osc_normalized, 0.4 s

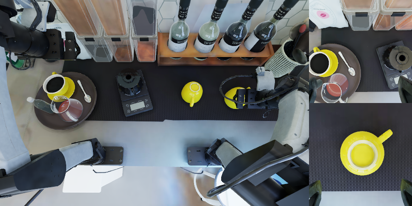R 209 -356 112, 36 1 -93, 0 -100 -1, 98. L 281 273 312, 49 1 -87, 0 -100 -1, 98. Camera -10 -4 693, 33 1 -95, 1 -100 -1

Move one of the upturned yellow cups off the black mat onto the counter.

[0.079, -0.011, -0.186, 0.000, 0.000, 0.000, -1.00, 0.000, 0.000, 0.000, 0.000, 0.000, 0.000, -1.00]
